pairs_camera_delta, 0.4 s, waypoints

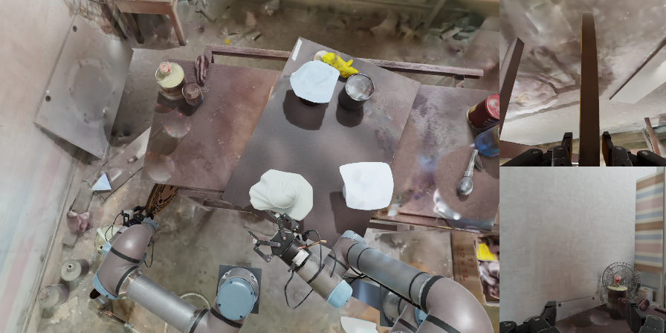R 26 163 963, -74 -64 22, 67 -72 17, 76. L -532 219 1727, 42 -59 69, -85 -53 6, 35. Camera 2103, 0 -23 -97

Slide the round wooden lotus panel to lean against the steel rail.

R: position x=+0 y=+0 z=+0 rotation rx=+0.0 ry=+0.1 rz=+0.0 grip=-1 | L: position x=-24 y=+38 z=+87 rotation rx=-1.9 ry=-0.6 rz=+2.2 grip=+1
